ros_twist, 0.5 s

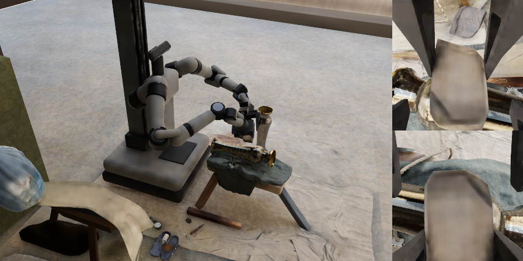R 516 -39 414, 22 45 -86, 95 11 30, 49. L 506 11 419, 26 -87 -42, -95 -15 -28, 79. Base. Camera 799 -1384 1372, -31 76 -56, 93 38 0

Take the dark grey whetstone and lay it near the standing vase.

right_twist: {linear: {x: 0.001, y: -0.002, z: 0.002}, angular: {x: -0.01, y: 0.00, z: -0.01}}
right_gripper: {position: 0.008}
left_twist: {linear: {x: 0.006, y: -0.012, z: -0.006}, angular: {x: -0.01, y: -0.01, z: 0.02}}
left_gripper: {position: 0.037}
cmd_vel: {linear: {x: 0.000, y: 0.000}, angular: {z: 0.000}}
